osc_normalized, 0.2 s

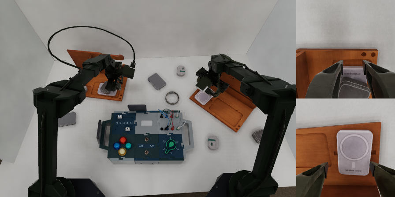R 440 -293 67, -9 -5 -99, 75 65 -10, 68. L 490 143 61, -2 -15 -99, -98 18 0, 29. Camera -3 -1 871, 46 0 -89, -3 -100 -2

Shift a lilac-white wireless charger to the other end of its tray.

[-0.001, 0.002, -0.033, 0.000, 0.000, 0.000, -1.00, 0.003, 0.004, -0.030, 0.000, 0.000, 0.000, 0.14]
